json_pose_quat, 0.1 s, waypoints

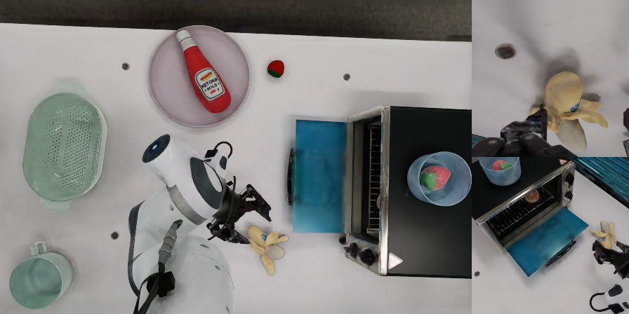R 350 -62 59, -45 -56 -70, 72 -69 8, 69. Camera 499 29 1055, 4 -3 -100, 2 -100 3
{"arm": {"position": [0.350, -0.062, 0.059], "rotation": [0.188, 0.854, 0.345, -0.342], "gripper": 0.069}}

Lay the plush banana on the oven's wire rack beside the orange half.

{"arm": {"position": [0.348, -0.049, 0.054], "rotation": [0.150, 0.851, 0.359, -0.354]}}
